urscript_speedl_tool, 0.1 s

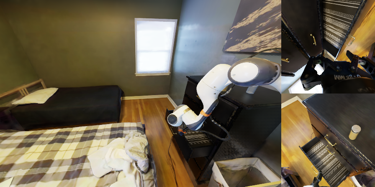R 394 657 688, 53 62 58, -70 70 -11, 88. Camera 333, 0 46 89, 100 0 0

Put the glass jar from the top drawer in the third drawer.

speedl(in_tool([-0.035, -0.183, -0.122, -0.07, 0.09, 0.03]), a=5)
rq_move(2)
